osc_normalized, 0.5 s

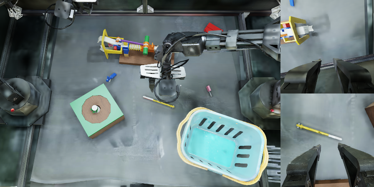R 28 -51 88, -36 12 -93, -3 99 14, 30. L 299 219 176, 0 -1 -100, 24 97 -1, 24. Camera -248 -5 862, 32 2 -95, 2 -100 -2

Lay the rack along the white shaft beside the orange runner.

[-0.045, 0.022, -0.067, -0.092, -0.029, 0.560, 0.01, 0.000, 0.000, 0.000, 0.000, 0.000, 0.000, 0.27]
